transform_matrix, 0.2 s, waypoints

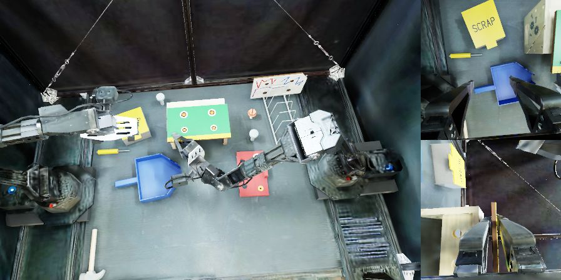R 124 72 154, 75 66 -1, 0 1 100, 7. L 111 232 209, 32 0 -95, -2 -100 -1, 58. Camera -287 -20 983, 42 -2 -91, -9 -100 -2
right matrix: -0.659 0.003 0.752 0.124 0.752 0.007 0.659 0.072 -0.003 1.000 -0.007 0.154; gripper: 0.007
left matrix: 0.948 -0.017 0.318 0.111 -0.018 -1.000 -0.001 0.232 0.318 -0.005 -0.948 0.209; gripper: 0.058

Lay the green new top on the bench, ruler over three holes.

right matrix: -0.658 0.002 0.753 0.126 0.753 0.007 0.658 0.074 -0.004 1.000 -0.006 0.147; gripper: 0.000
left matrix: 0.948 -0.017 0.318 0.111 -0.017 -1.000 -0.001 0.232 0.318 -0.005 -0.948 0.209; gripper: 0.059
